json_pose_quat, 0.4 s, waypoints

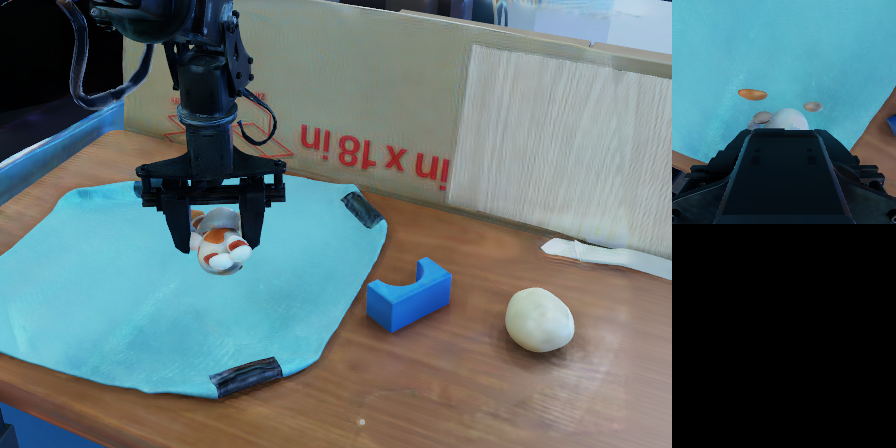R 273 76 77, 0 1 -100, 53 -85 -1, 40. Camera -129 -227 426, 73 38 -57, 46 -89 0
{"arm": {"position": [0.273, 0.076, 0.077], "rotation": [0.006, -0.961, -0.276, -0.002], "gripper": 0.040}}

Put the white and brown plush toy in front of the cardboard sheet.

{"arm": {"position": [0.378, -0.048, 0.078], "rotation": [0.006, -0.962, -0.273, -0.002], "gripper": 0.000}}
